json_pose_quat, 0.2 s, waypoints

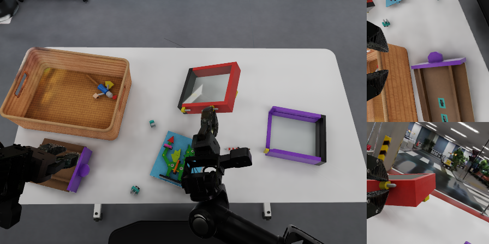R 504 -101 117, 95 -16 -28, -32 -45 -83, 14. L 347 297 161, 47 -16 -87, 34 94 0, 31. Camera 146 -6 872, 39 -1 -92, 2 -100 2
{"right": {"position": [0.504, -0.101, 0.117], "rotation": [0.258, -0.656, 0.459, -0.541], "gripper": 0.014}, "left": {"position": [0.347, 0.297, 0.161], "rotation": [0.253, 0.165, 0.953, -0.042], "gripper": 0.031}}

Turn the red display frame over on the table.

{"right": {"position": [0.506, -0.087, 0.127], "rotation": [0.201, -0.685, 0.417, -0.562], "gripper": 0.000}, "left": {"position": [0.347, 0.298, 0.161], "rotation": [0.255, 0.159, 0.953, -0.045]}}
